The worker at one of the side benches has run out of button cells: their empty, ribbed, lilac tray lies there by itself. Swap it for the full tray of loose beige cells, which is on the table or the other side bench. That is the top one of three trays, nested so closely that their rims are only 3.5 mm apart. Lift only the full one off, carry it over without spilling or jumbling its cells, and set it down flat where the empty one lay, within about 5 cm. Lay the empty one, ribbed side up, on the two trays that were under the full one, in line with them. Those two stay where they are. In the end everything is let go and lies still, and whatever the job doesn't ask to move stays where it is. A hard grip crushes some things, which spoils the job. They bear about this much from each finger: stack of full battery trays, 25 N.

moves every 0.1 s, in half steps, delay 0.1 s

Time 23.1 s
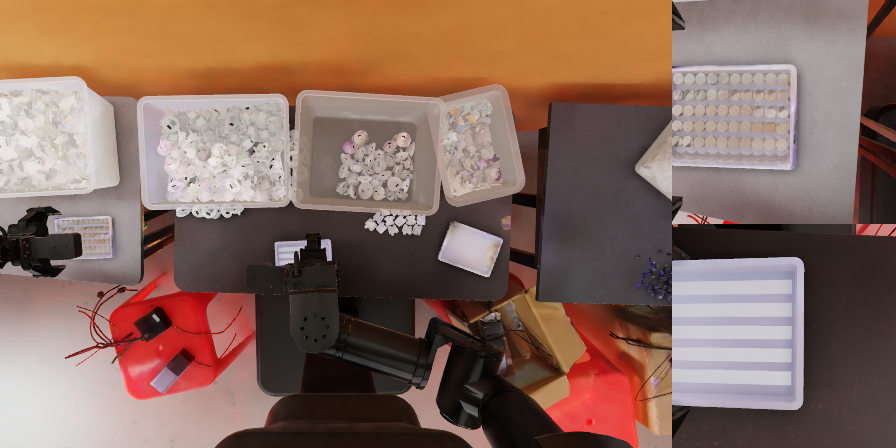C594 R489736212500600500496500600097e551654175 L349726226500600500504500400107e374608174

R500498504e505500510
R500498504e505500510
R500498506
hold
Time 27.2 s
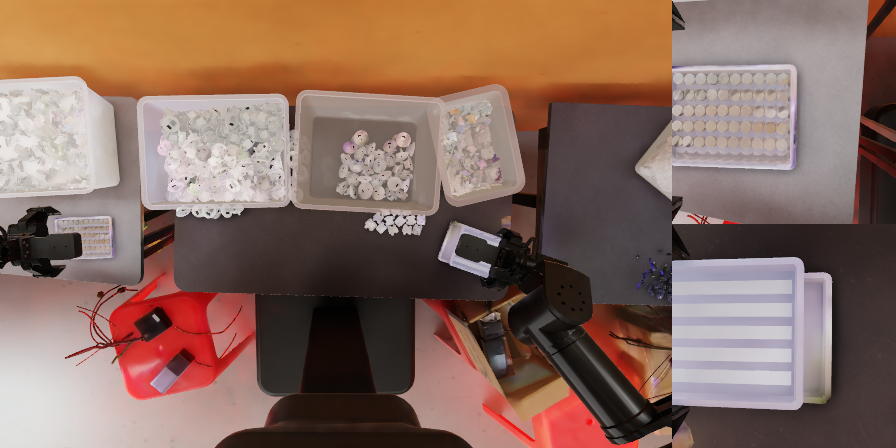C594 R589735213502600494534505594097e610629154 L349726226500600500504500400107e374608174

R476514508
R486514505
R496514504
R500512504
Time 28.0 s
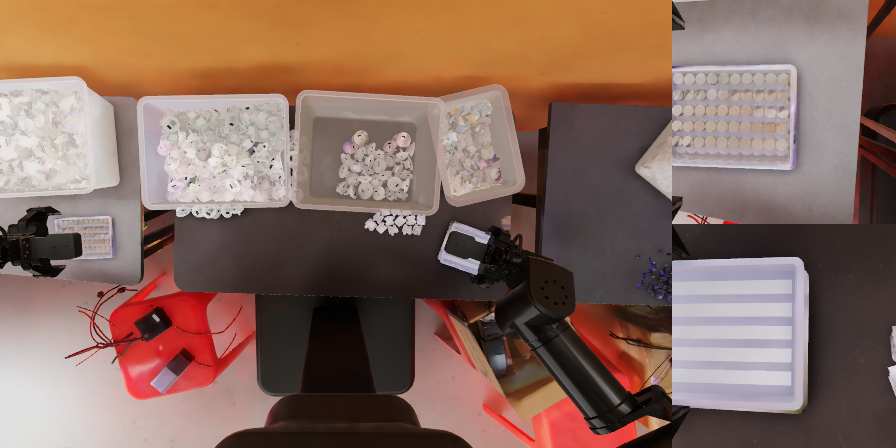C594 R587738214502600494534505594097e608632155 L349726226500600500504500400107e374608174

R497500510
R495500510
R497500508
R498500506500502498514
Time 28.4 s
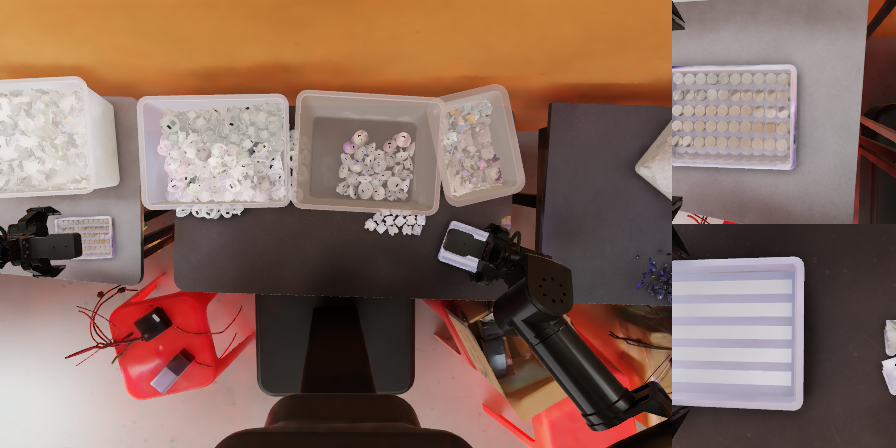C594 R586738216502600494534505594097e607633156 L349726226500600500504500400107e374608174

R500500502500502498512
R498500502502500500509
hold
hold
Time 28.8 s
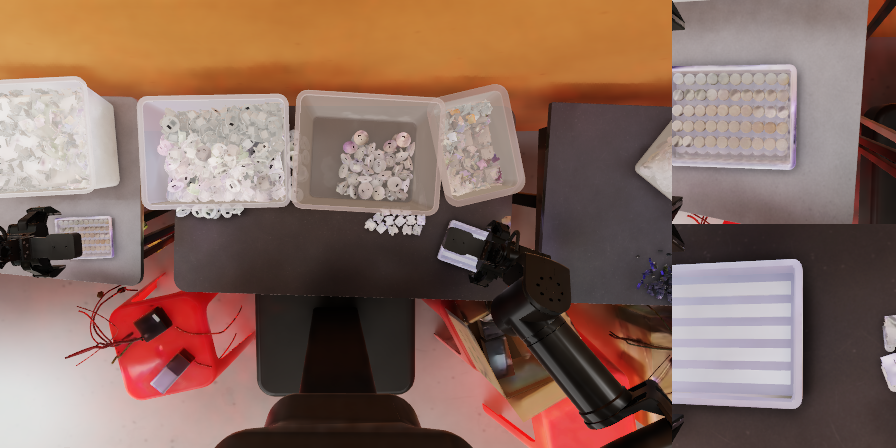C594 R586739216503600494535505594107e607633156 L349726226500600500504500400107e374608174

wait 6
R500488500
R500476500
R504450500502500502500
R502432500506500504500
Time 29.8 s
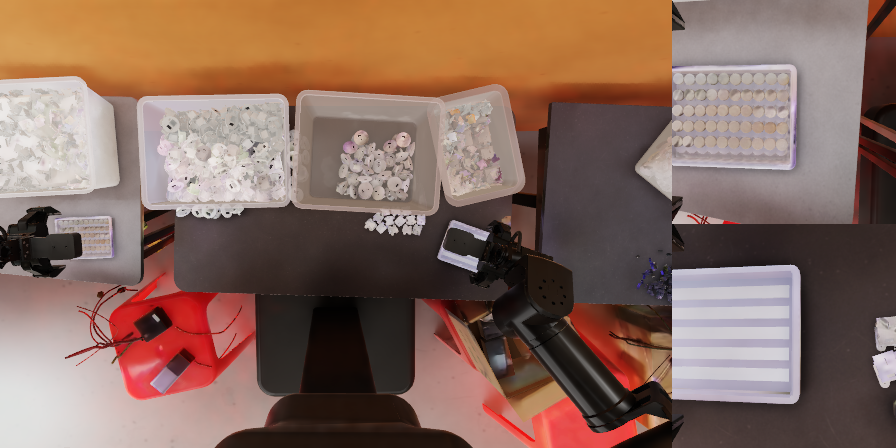C594 R585733216502600496534503594107e609630155 L349726226500600500504500400107e374608174

R502440498506500502500
R502456494504500502500
R502476496
R502492498
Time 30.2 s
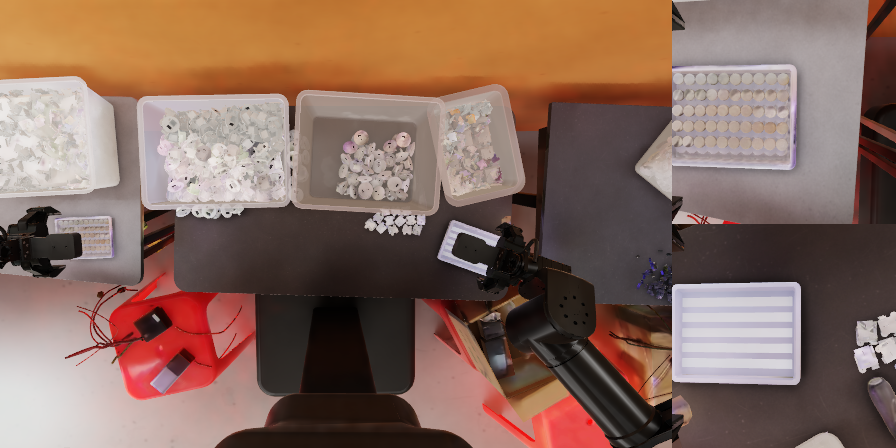C594 R586723216500600500534500594107e613625152 L349726226500600500504500400107e374608174

hold
hold
hold
hold
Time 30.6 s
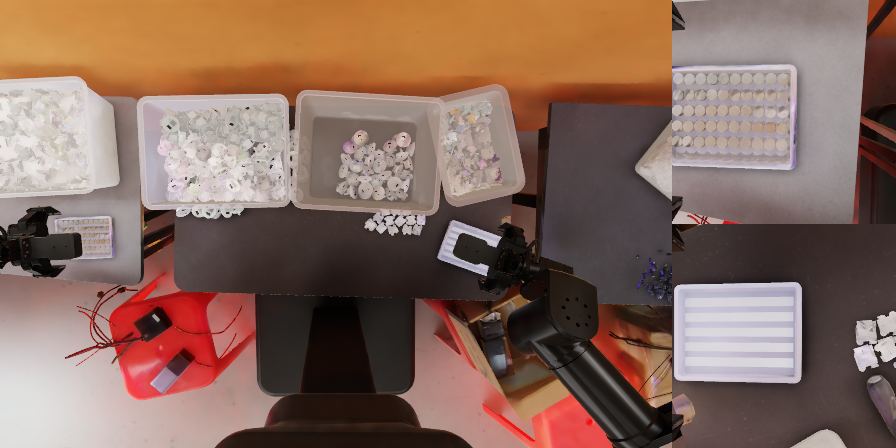C594 R586723216500600500534500594107e613625151 L349726226500600500504500400107e374608174

hold
hold
hold
hold
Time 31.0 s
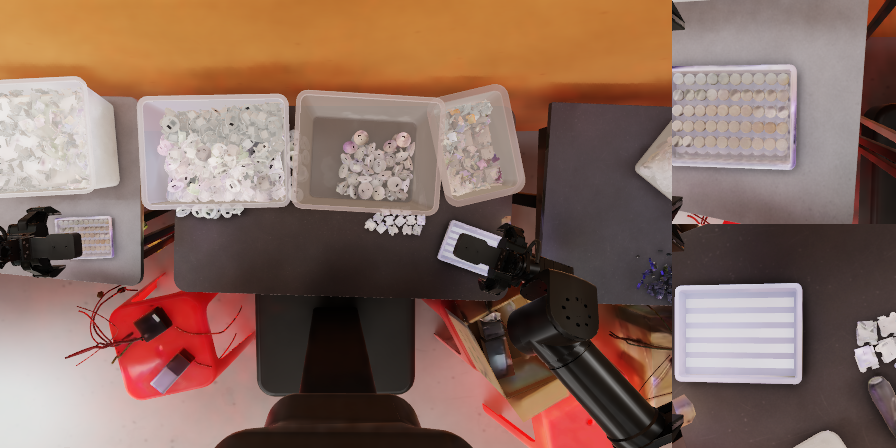C594 R586723216500600499534500594107e613625151 L349726226500600500504500400107e374608174

hold
hold
hold
hold
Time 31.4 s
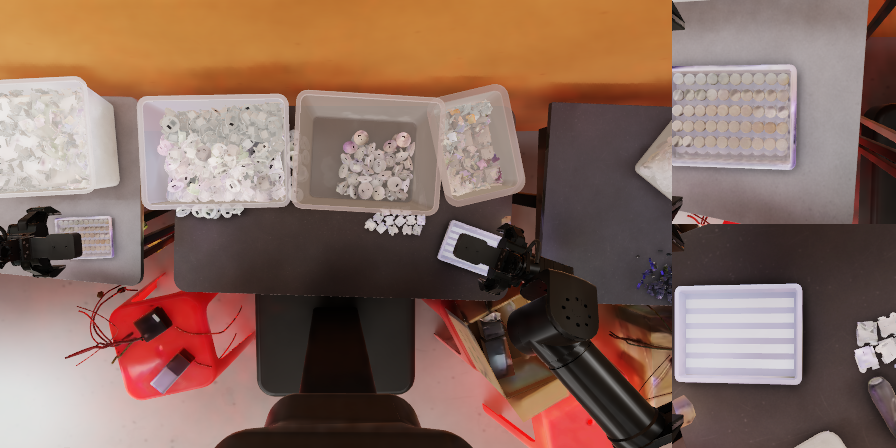C594 R586723216500600499534500594107e613625151 L349726226500600500504500400107e374608174

done
